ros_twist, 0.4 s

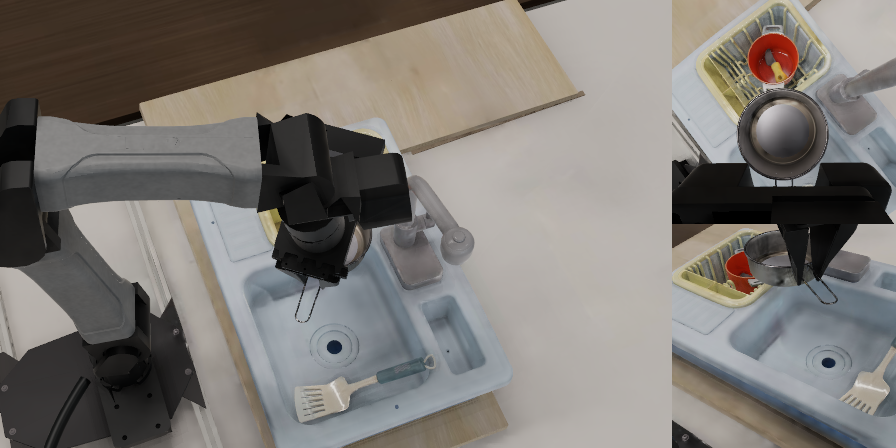R 235 -40 166, 17 28 -94, 80 -61 -4, 17. Camera 100 -484 1041, 18 49 -85, 94 -35 0

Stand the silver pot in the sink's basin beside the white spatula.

twist: {linear: {x: 0.012, y: -0.074, z: -0.020}, angular: {x: 0.01, y: 0.00, z: 0.15}}
gripper: {position: 0.000}
